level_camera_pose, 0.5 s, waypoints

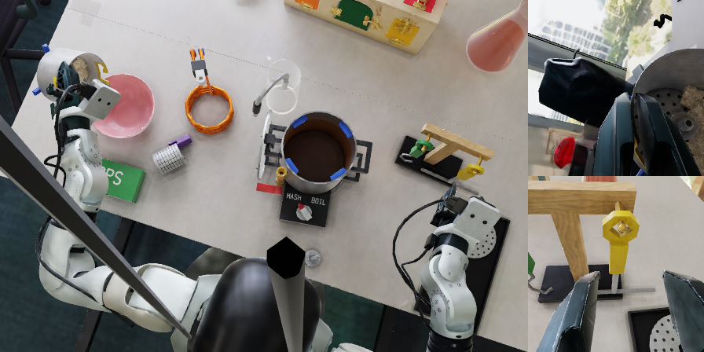R 352 799 126, 45 39 80, 87 -2 -48, 42. L -341 753 341, -25 10 96, 41 91 1, 5. Camera 936, 0 98 20, 100 0 0
R588700281545539580587498452042 L415688335475510596541591501005

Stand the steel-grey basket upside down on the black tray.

R588700281545539580588498452043 L429693329480473594482595524000
